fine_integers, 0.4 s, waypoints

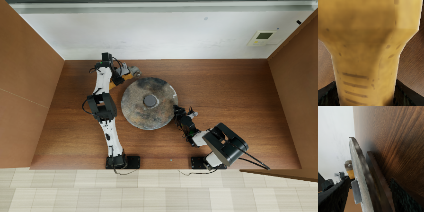R 315 -67 63, 86 34 -38, -37 -10 -92, 61. L 546 315 66, 32 -8 -95, -81 -54 -23, 61. Camera 10 31 897, 37 1 -93, 0 -100 -1
31537,-6659,6321,-16595,11909,-7408,6062,54578,31524,6586,-26388,14656,-4908,6063

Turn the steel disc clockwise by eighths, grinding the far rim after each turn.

34698,-5850,6832,-18188,7940,-5486,6156,54611,31553,6452,-26574,14554,-4976,1959
